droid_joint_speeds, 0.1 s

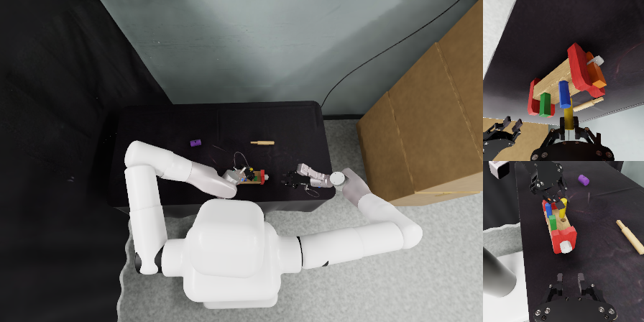R joints 80 81 -124 -94 52 -23 40, 326 -262 81, 24 79 -57, 96 -29 1, 28. L joints -104 11 128 -112 54 -5 -42, 364 -89 116, 43 -40 -81, 73 68 5, 15. Camera 19 -23 1189, 35 -2 -94, -4 -100 1

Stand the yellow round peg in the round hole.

[0.00, 0.00, 0.00, 0.00, 0.00, 0.00, 0.00, 0.60, 0.04, -0.08, 0.01, 0.15, 0.01, -0.12, 0.10, 1.00]
